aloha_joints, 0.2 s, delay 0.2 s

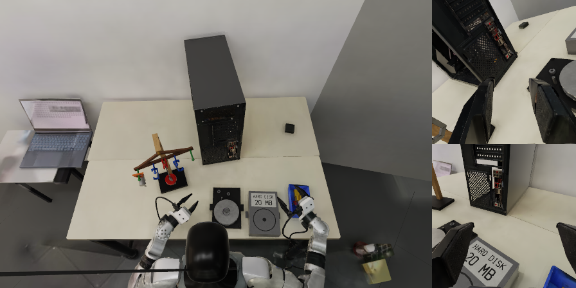R joints 17 -63 -28 4 63 -1 51, 280 -297 186, 85 52 -8, 52 -85 4, 81. L joints 3 38 -3 -46 -8 20 -23, 272 78 160, 77 -62 -12, -59 -65 -48, 33. Camera -83 -37 1147, 53 2 -85, -1 -100 -3
[0.046, 0.661, -0.046, -0.800, -0.133, 0.348, -0.406, 0.41, 0.293, -1.102, -0.490, 0.071, 1.105, -0.012, 0.895, 0.99]

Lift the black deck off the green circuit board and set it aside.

[-0.241, 0.781, -0.158, -0.832, -0.269, 0.753, -0.556, 0.41, 0.293, -1.102, -0.490, 0.071, 1.105, -0.012, 0.895, 1.00]
